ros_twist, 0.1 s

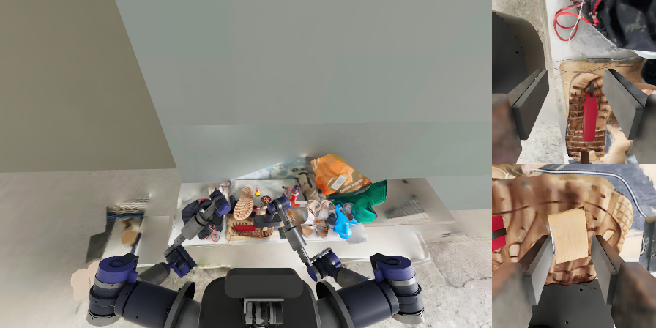R 454 -97 65, 11 1 -99, 7 -100 0, 32. L 430 167 170, 0 0 -100, 100 -1 0, 44. Camera -108 40 1339, 65 -1 -76, -1 -100 1

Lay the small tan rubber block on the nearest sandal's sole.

right_twist: {linear: {x: -0.007, y: 0.005, z: -0.004}, angular: {x: 0.00, y: 0.00, z: 0.00}}
right_gripper: {position: 0.000}
left_twist: {linear: {x: 0.000, y: 0.000, z: 0.000}, angular: {x: 0.00, y: 0.00, z: 0.00}}
left_gripper: {position: 0.042}
